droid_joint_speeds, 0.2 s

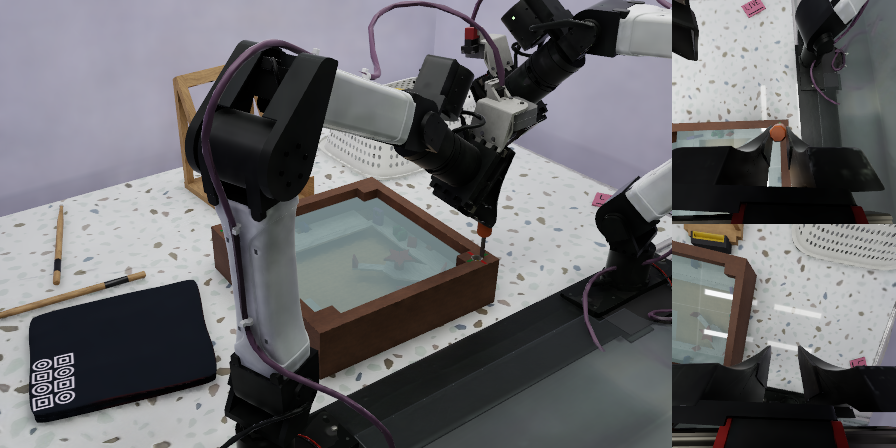R joints 17 51 49 -46 3 4, 230 -242 166, 65 14 -75, 21 -98 -1, 43. L joints -71 87 61 -13 17 14, 101 -101 149, -4 -80 -61, -100 4 0, 20. Camera -515 570 654, 71 -49 -51, -57 -82 0

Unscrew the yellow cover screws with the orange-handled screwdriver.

[0.00, 0.00, 0.00, 0.00, 0.00, 0.00, 0.49, 0.04, -0.25, -0.27, 0.20, 0.03, 0.02, 1.00]
